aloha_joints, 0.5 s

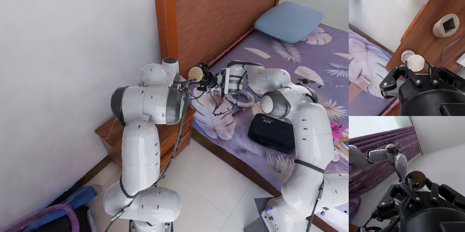R joints 5 53 9 -80 103 52 4, 553 56 395, -45 62 65, 76 -12 64, 73. L joints -10 26 -2 -109 1 135 -4, 613 175 95, -1 0 -100, 17 98 0, 62. Camera -208 215 1053, 62 -5 -79, -7 -100 0
[-0.182, 0.455, -0.032, -1.908, 0.017, 2.353, -0.065, 0.69, 0.085, 0.929, 0.164, -1.404, 1.798, 0.911, 0.070, 0.82]

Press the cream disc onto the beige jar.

[0.017, 0.279, -0.026, -2.185, 0.008, 2.467, 0.138, 0.24, 0.085, 0.929, 0.164, -1.404, 1.798, 0.911, 0.070, 0.37]
